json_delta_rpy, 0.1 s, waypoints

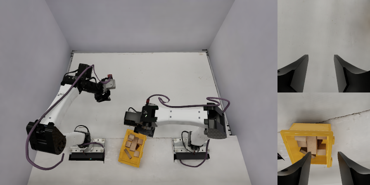R 42 -24 138, 18 -1 -98, -25 -97 -4, 50. L 245 172 198, 16 -70 -69, -99 -15 -7, 50. Camera -164 -6 964, 48 1 -88, 0 -100 -1

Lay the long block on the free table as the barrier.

{"right": {"position": {"x": -41.4, "y": 37.7, "z": -2.1}, "rotation": {"roll": 0.0, "pitch": 8.6, "yaw": -0.4}}, "left": {"position": {"x": -37.0, "y": -20.7, "z": -25.7}, "rotation": {"roll": 3.8, "pitch": 4.6, "yaw": -16.7}, "grip": 0.53}}
